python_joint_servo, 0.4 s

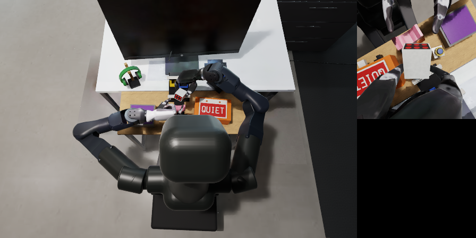R joints -76 -33 49 8 6 -1 51, 422 14 240, -34 22 -91, 51 86 2, 43, tips 16 88 173, 17 146 187, 0 92 117, -19 97 119, -36 103 117. L joints -53 58 -55 -37 108 -13 14, 360 45 257, 83 -51 -25, -52 -85 0, 62, tips -5 82 166, -4 158 177, 10 97 113, 24 100 112, 41 104 109. Camera -16 19 1138, 31 1 -95, 0 -100 -1
right.servo_j([-1.325, -0.568, 0.854, 0.141, 0.111, -0.016, 0.896])
right.gripper.move(0.043)
right.move_thumb(0.016, 0.088, 0.173)
right.move_index(0.017, 0.146, 0.187)
right.move_middle(0.000, 0.092, 0.117)
right.move_ring(-0.019, 0.097, 0.119)
right.move_little(-0.036, 0.103, 0.117)
left.servo_j([-0.923, 1.021, -0.963, -0.651, 1.885, -0.225, 0.248])
left.gripper.move(0.062)
left.move_thumb(-0.005, 0.082, 0.166)
left.move_index(-0.004, 0.158, 0.177)
left.move_middle(0.010, 0.097, 0.113)
left.move_ring(0.024, 0.100, 0.112)
left.move_little(0.041, 0.104, 0.109)

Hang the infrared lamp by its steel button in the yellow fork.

right.servo_j([-1.334, -0.573, 0.866, 0.150, 0.121, -0.021, 0.889])
right.gripper.move(0.000)
right.move_thumb(0.017, 0.087, 0.173)
left.servo_j([-0.935, 1.029, -0.981, -0.649, 1.886, -0.213, 0.241])
left.gripper.move(0.068)
